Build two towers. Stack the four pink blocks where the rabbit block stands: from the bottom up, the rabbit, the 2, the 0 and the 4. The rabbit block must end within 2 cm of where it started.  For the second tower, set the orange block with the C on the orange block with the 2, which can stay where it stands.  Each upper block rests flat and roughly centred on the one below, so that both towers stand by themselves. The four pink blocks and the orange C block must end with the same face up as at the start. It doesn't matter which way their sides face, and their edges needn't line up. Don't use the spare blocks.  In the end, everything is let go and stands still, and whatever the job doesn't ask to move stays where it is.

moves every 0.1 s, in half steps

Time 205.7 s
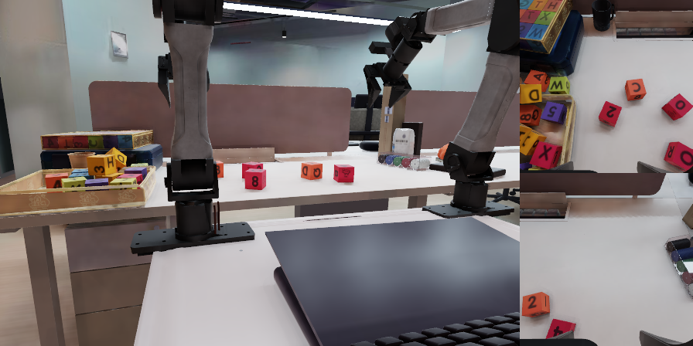C511 R596496497482565574597499525074 L449499454481570569597501526072

L500514508
L499528516501504498500
L499564537499516498500
L500604554494530498500
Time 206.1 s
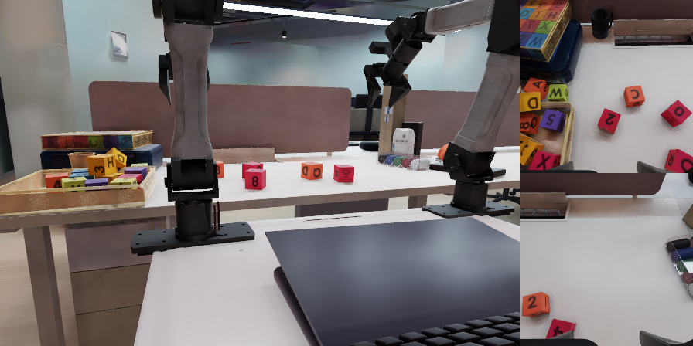C511 R596496497482565574597499525074 L449498457481567572597501525072

L504636564490544497500
L500648569488552498500
L502634563492550498500
L503614557496548499500
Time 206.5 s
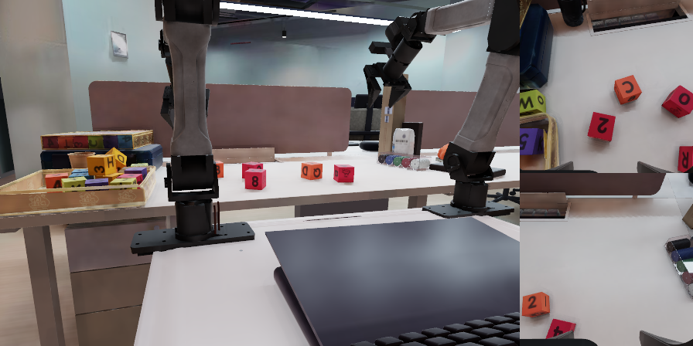C511 R596496497482565574597499525074 L448517466495571571600501506072

L508596544500540500500
L507588531498534499500
L506578516497524497500
L504570507495518496500
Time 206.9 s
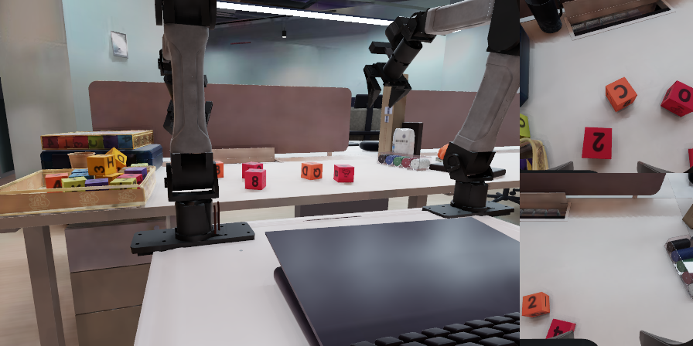C511 R596496497482565574597499525074 L449525474506568573599502489072

L505558497493510496500
L507552492491508495500
L506550487489506495500
L507552485487506496500
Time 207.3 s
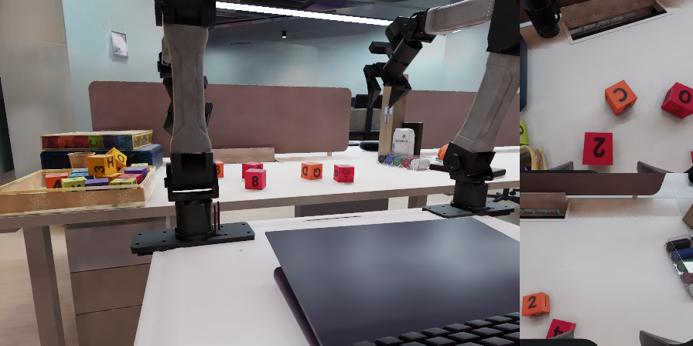C511 R596496497482565574597499525074 L449526476508567574599503487072

L505554483487504496500
L505554483487504494500
L505548483487504494500
L503530489491502495500
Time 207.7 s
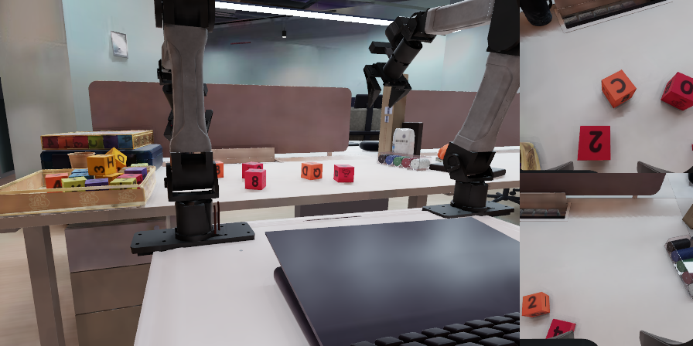C511 R596496497482565574597499525074 L449532474510570571599500486072

L502510494
L503500497
L501500496
L501500496
L501500496
L501500496
L501500496
L501500496
L501500496
L501500496
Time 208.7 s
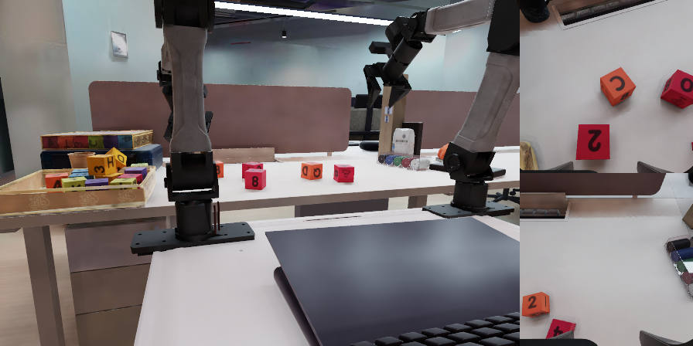C511 R596496497482565574597499525074 L449532474511571570599500485072

hold
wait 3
L488492517505498504500
L479488535509498505500
L472512556511498505500
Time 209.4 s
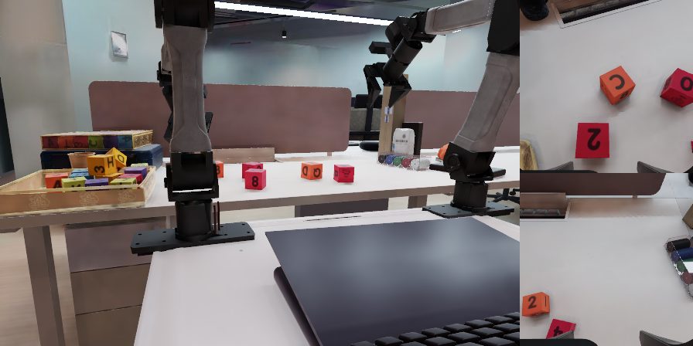C511 R596496497482565574597499525074 L449533474511571569599499485072

L464534579513498506500
L467560574511498505500
L474570559511498505500
L481556542513498506500
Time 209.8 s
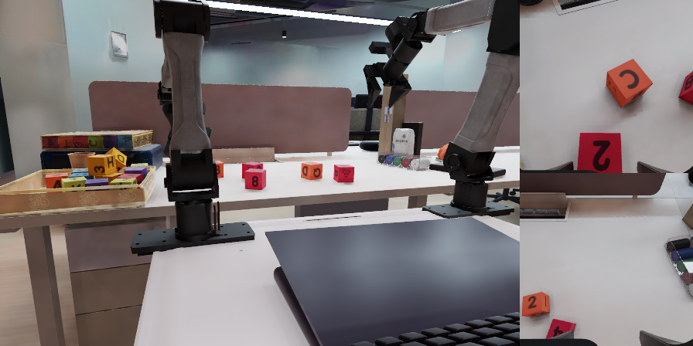C511 R596496497482565574597499525074 L447544479511573568599498486072

L485552529511498505500
L490542520507498504500
L492532520505500504500
L492516520505500504500
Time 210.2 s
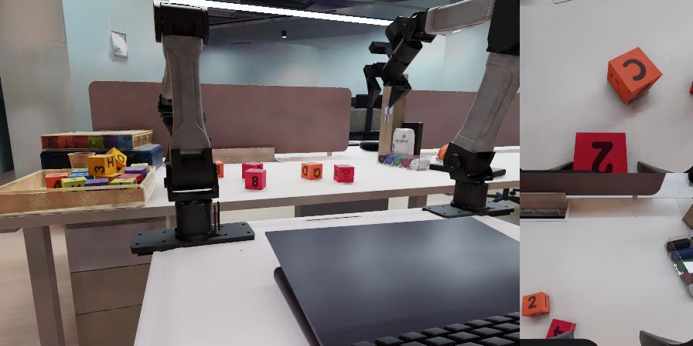C511 R596496497482565574597499525074 L447552479511573568599498486072

L492508520507500504500
L492504519507500504500
L492504519505500504500
L493506517
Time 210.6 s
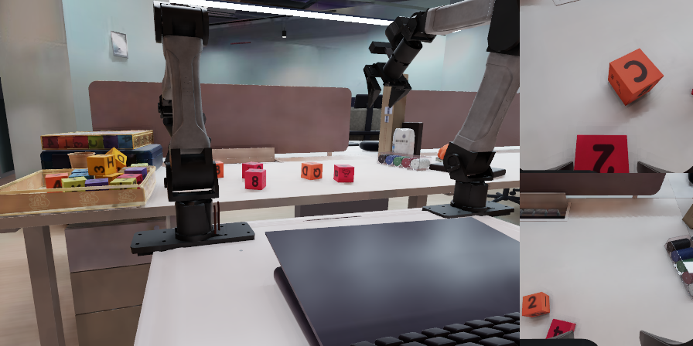C511 R596496497482565574597499525074 L447552480511572569599499486072

L493506515
L494504513
L494498513
L495496509
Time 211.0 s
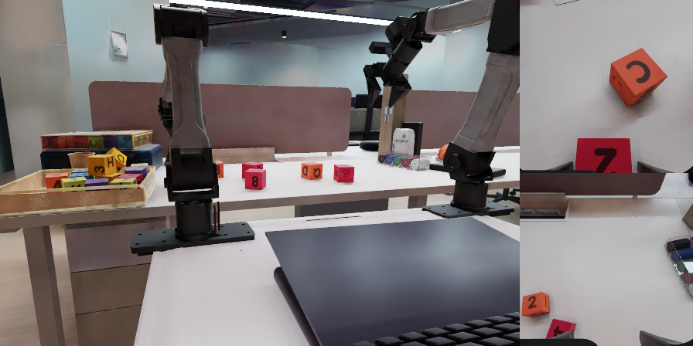C511 R596496497482565574597499525074 L446553481511571569599499485072

L496496507
L496496505
L497498503
L497498503
L497496503
L497496503
L499496504
L499496504
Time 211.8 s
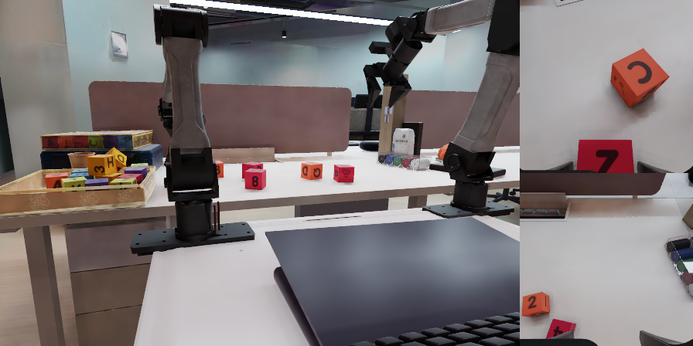C511 R596496497482565574597499525074 L446553481510571569599500485072

L499496504
L499496502
hold
hold
hold
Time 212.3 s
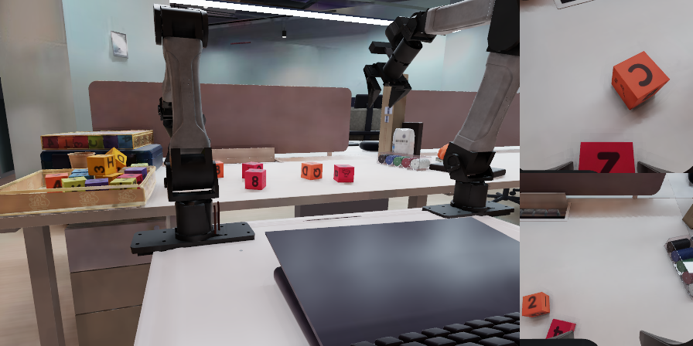C511 R596496497482565574597499525074 L446553482510571570599500486072

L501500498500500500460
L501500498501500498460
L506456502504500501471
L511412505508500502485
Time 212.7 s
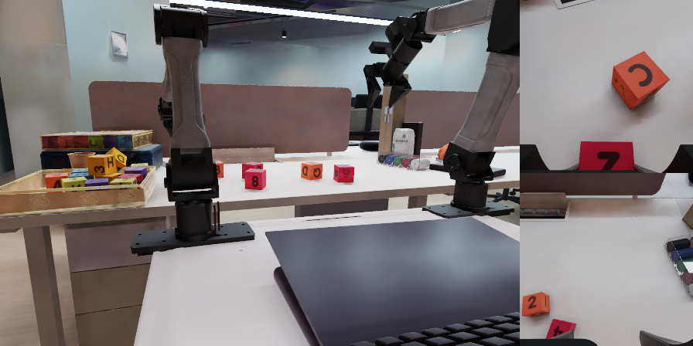C511 R596496497482565574597499525074 L446553482510571570599500486046

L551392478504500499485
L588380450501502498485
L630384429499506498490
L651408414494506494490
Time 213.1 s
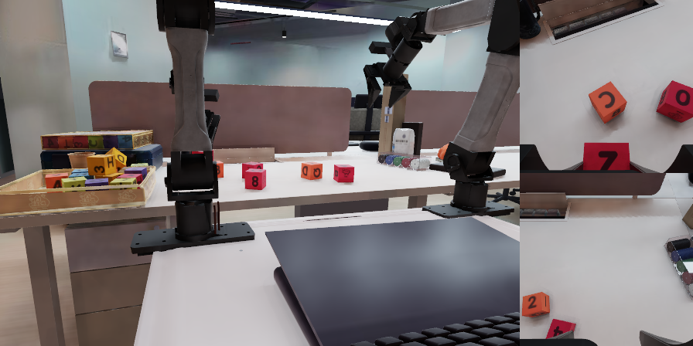C511 R596496497482565574597499525074 L455534481511567574598505482046

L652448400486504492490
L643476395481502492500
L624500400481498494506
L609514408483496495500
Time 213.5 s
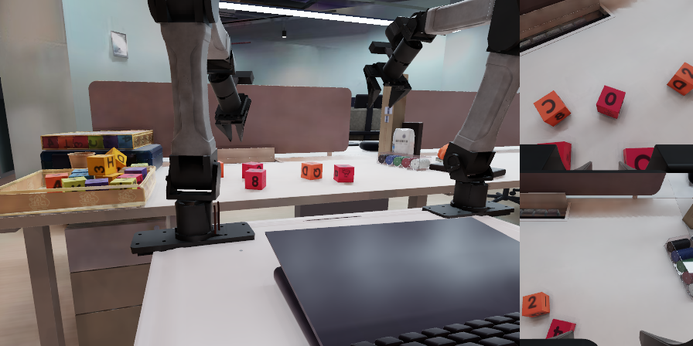C511 R596496497482565574597499525074 L482523471519566573596503471030

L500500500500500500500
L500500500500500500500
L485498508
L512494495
